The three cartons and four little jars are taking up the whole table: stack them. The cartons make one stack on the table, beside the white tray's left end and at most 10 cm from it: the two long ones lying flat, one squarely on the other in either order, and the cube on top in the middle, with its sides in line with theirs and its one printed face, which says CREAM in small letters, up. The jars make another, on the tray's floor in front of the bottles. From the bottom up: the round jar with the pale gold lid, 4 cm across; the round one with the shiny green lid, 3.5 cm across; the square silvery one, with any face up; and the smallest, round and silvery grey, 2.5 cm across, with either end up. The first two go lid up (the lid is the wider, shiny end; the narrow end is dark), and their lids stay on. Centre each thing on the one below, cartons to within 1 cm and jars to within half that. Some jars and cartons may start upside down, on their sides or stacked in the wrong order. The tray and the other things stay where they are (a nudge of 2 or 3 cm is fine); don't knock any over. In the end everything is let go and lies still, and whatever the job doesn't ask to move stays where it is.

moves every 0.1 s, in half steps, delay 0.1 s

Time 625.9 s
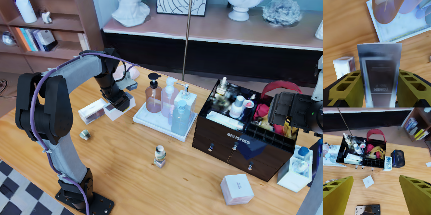C546 R576580321532572562591494460093 L460646396517597517571499430050

L494530674529444501490
L501532656524456501490
L492538610518468501490
L483544577514476503490
L472542547508482503490
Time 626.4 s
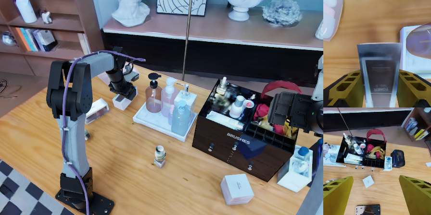C546 R576580321532572562591494460093 L461659420512596524586501449050

L470540537504484505490
L474526522502488504490
L480512509500492500490
L483494512504494500490
L484490513506494499490
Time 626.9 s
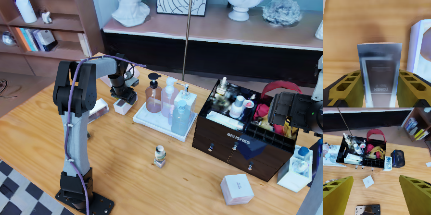C546 R576580321532572562591494460093 L460667421511598519587500451050

L484490513506494499490
L484488513506494499490
L484490513506494499490
L485490515506494499490
L485490515507494501490
L485488515507494501490
L485488515507494501490
L485488515507494501490
L485488515507494501490
L485488515507494501490
L487490514506494499490
L488490512506494499490
L493490509506496499490
L498490510506498499490
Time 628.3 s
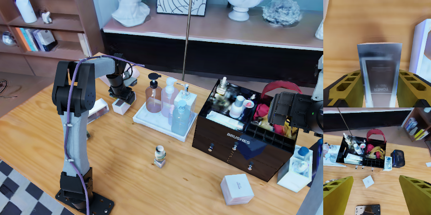C546 R576580321532572562591494460093 L458667421511598519588500453050

L499490509506498499490
L499490509504498500490
L499490509504498500490
L499490509506498499490
L499490509
L499492507
L499492507
L499492507
L499492507
L499502503500498500490
L500514496496500500490
L500520496
L499524494494500501490
L499528494492500501490
L499530494492500501490
L499528494492500501490
L500522496
L500518496496500500521
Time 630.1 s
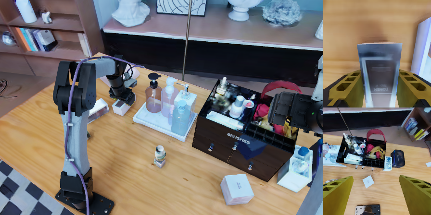C546 R576580321532572562591494460093 L458669421510598517588499453050

L500516496496500500521
L500516496496500500518
L500516496
L500516496
L500516496
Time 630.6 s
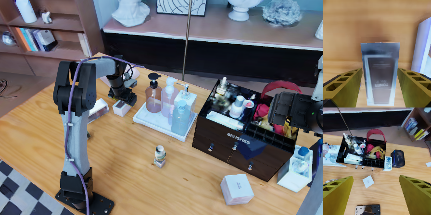C546 R576580321532572562591494460093 L458669421510598517588499453069

L498480494504500498500
L496442491512500497500
L490408487518502497500
L483378481523504497500
L451386471522516500514
L421418457516530502514
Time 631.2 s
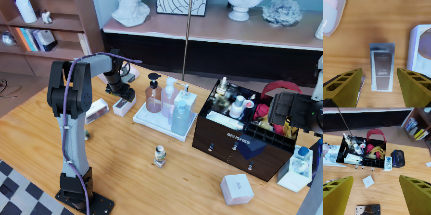C546 R576580321532572562591494460093 L455656422512595529588503453075

L382456437510542509507
L366472429510550513500
L380474432513552514500
L403466441514552513500
L448490465513544510500
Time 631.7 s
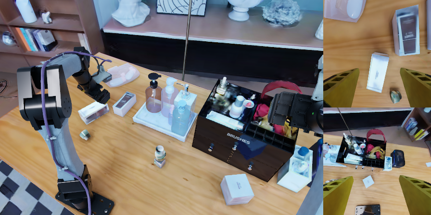C546 R576580321532572562591494460093 L429652413510595531580511441082

L480518483509536505500
L503542492500526500500
L513550499495518498500
L509544492490510498500
L505538476485504500500
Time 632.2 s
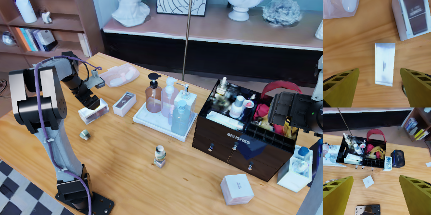C546 R576580321532572562591494460093 L422657410512595529570513430082

L507520475489504500500
L506514478491504499500
L506514478491504499500
L506514478492504501500
L507514480492504501500
L507514480492504501500
L507514480492504501500
L505514481492504501500
L507514480492504501500
L505512481492502501500
L505510481494502501500
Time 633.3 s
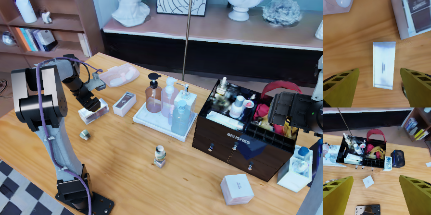C546 R576580321532572562591494460093 L422658409512595528570512429082

L504510483494502501500
L506510482494502501500
L505508485494502501500
L505508485494502501500
L505508485494502501500
L505508485494502501500
L505508485494502501500
L505508485494502501500
L503506488
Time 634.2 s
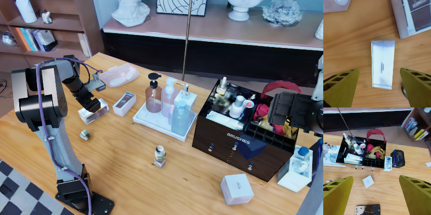C546 R576580321532572562591494460093 L422659408512596526570511429082

L501502493
L500500496
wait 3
L501502502
L502504506
L504518505496502500500
L505530507493502499500
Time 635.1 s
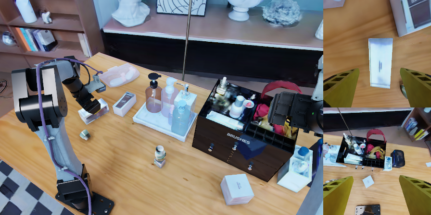C546 R576580321532572562591494460093 L423659407512596524570509429082

L506544508488502497500
L507546510488502497500
L506538515490502498500
L506524519496502500500
L506506524
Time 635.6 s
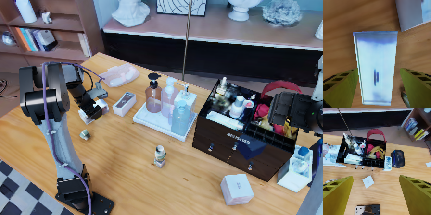C546 R576580321532572562591494460093 L423670405514598514570500428082

L506498524
L505492522504502500494
L503492523504502500494
L503492523504502500487
L504492520504502500490
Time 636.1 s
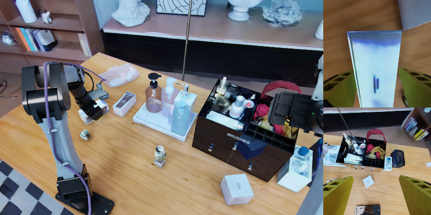C546 R576580321532572562591494460093 L423672406514598512569499428075

L503490518504502500460
L503490518504502500460
L505490517504502500460
L505490517506502499460
L505490517506502499460
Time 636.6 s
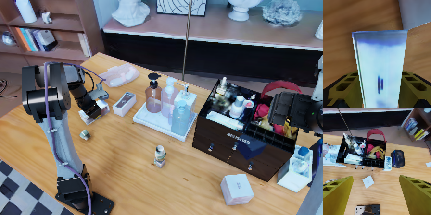C546 R576580321532572562591494460093 L423672406514598512569499428051

L505460517511500500490
L506428519515498500490
L517388510509482501490
L528348505505468502490
L556342513508452503490
L581362511510440502490
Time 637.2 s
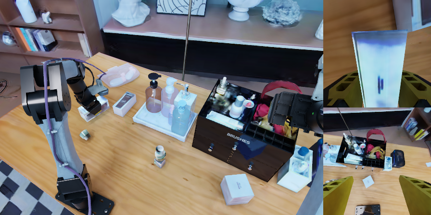C546 R576580321532572562591494460093 L426659407511599513576500435051

L595404503511438500490
L594434501510438498490
L578462525514454498490
L567482545516468497490
L551492552514482498490
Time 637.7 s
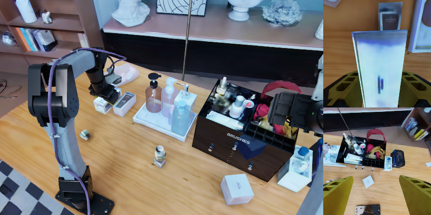C546 R576580321532572562591494460093 L445652406507599514589500455051

L544502557513492499490
L534496555514496496490
L527484547517500493490
L520472542518498492490
L515470541519498494490
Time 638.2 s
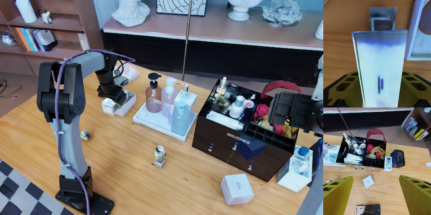C546 R576580321532572562591494460093 L450656408507599511590499456051

L515470541519498494490
L515470541519498494490
L515470539519498494490
L515470539519498494490
L515470539517498495490
L515470539517498495490
L515470539517498495490
L514472538517498495490
L513472536517498495490
L515472535517498495490
L515472535517498495490
L513472536517498495490
L513472536517498495490
L515472535517498495490
L515472535517498495490
L513472536517498495490
L513472536517498495490
L515472535517498495490
L515472535517498495490
L513472536517498495490
L515472535517498495490
L515472535517498495490
L513472536517498495490
L517474534514502496490
L520476533510504498490
L530476544513506499490
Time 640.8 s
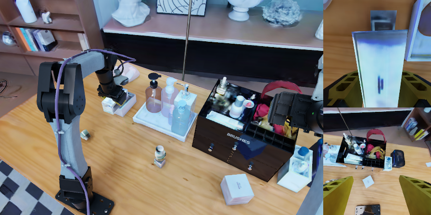C546 R576580321532572562591494460093 L450656409507599512590499456051

L536478550514508498490
L531480541512506497490
L527482538512504497490
L524484540510504498490
L523484538510504498490
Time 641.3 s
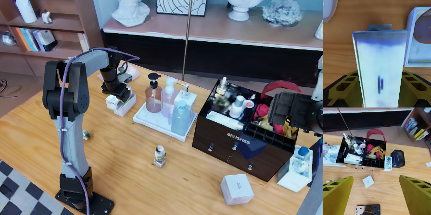C546 R576580321532572562591494460093 L454656414507599514588500453051

L521488534508504499490
L517492525508502499490
L515494524506502499490
L515494524506502499490
L515496524506502498490
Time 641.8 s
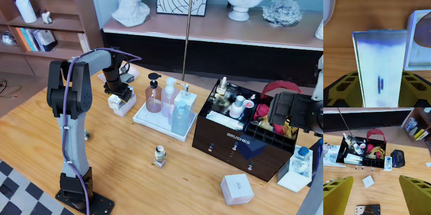C546 R576580321532572562591494460093 L455658415507599513588500452051

L515490524507502497490
L512488523508502499490
L512488523508502499490
L512488523508502499490
L512488523508502499490
L512488523508502499490
L512488523508502499490
L512488519508502499490
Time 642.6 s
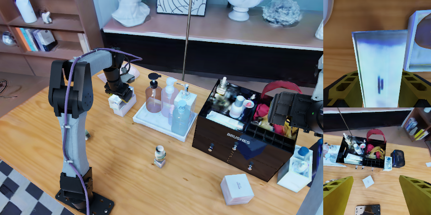C546 R576580321532572562591494460093 L455659416507599513588500452051

L508488514506500498490
L504490509
L501490508
L501494506
L501494506
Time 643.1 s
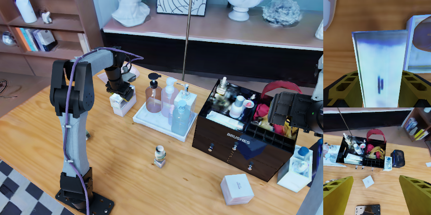C546 R576580321532572562591494460093 L457658418508599514587500451051

L501494506
L501494506
L501494506
L501494506
L500494504
L500494504
L500494504
L500494504
L500494504
L500494504
L499496503
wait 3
L500504500
L499510498498500501490
L499512498
L499514498
L499514498496500502521
L501514497496500502521
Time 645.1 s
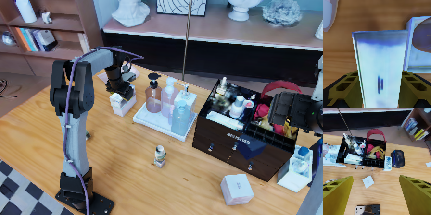C546 R576580321532572562591494460093 L457658418508599514587500451051

L499512498496500502519
L499512498
L499512498
L500512496
L498478494506500499500
L497446493514500498500
L499412487520504496500
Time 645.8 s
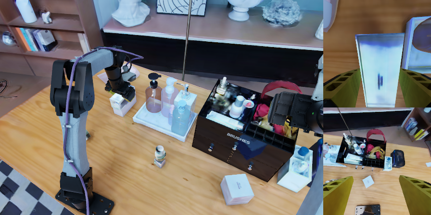C546 R576580321532572562591494460093 L457658418508599515587500451070

L500384480525506494500
L529384444523520488523
L558400410517532484523
L591430381512538482512
L612450374514540481500
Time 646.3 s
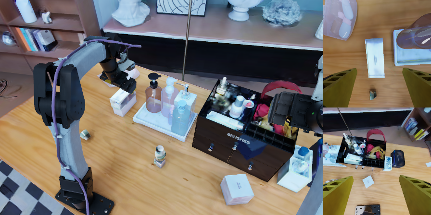C546 R576580321532572562591494460093 L461638413514594530584505445092

L618472367509536481500
L616480375511532480500
L615488382511528480500
L613494387512526482500
L611500392512522482500
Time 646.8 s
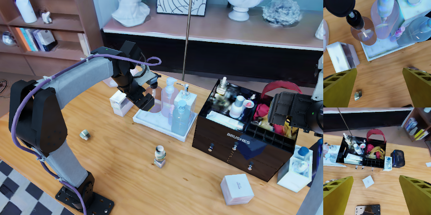C546 R576580321532572562591494460093 L485633385530591528566502425093

L609504399514518483500
L609506404515516485500
L611506409516514482500
L612506411514514481500
L614506410513512479500
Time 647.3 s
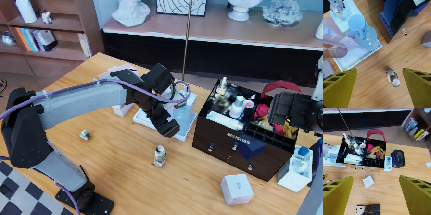C546 R576580321532572562591494460093 L509635360542588523547501412093

L618504411510512478500
L623512411508512479500
L626520412505512481500
L630514412505514481500
L634500412505514476500
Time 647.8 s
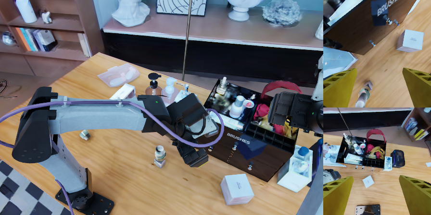C546 R576580321532572562591494460093 L532639336552584517530500405093

L642490414505516472500
L631492418505518470500
L620500425504520472500
L593518448502518480500
L575530462500518485500
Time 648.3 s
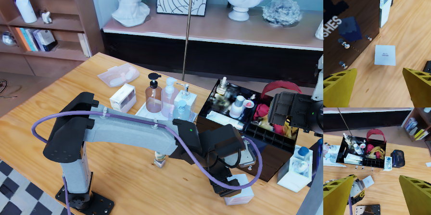C546 R576580321532572562591494460093 L556644316561579507513499401093

L553538482501512491500
L541540489500510496500
L525526492499506498500
L509514492498502501500
L508500492
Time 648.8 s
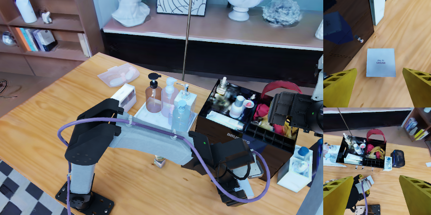C546 R576580321532572562591494460093 L559653315559581506510500401093

L508496492
L506498493
L506500493
L506500493
L506500493
L504502494
L503502492
L503502492
L504502494
L504502494
L504502494
L504502494
L504502494
L504502494
L504502494
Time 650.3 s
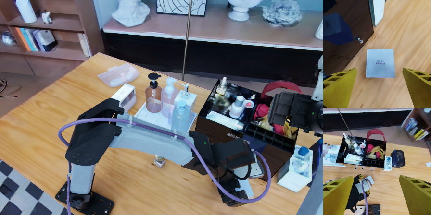C546 R576580321532572562591494460093 L560653314559580506510499401093

L503500497
hold
hold
L503498501
L503498501
L503498501
L503498501
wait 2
L503502501
L503504503500500500500
L507516501500500504500
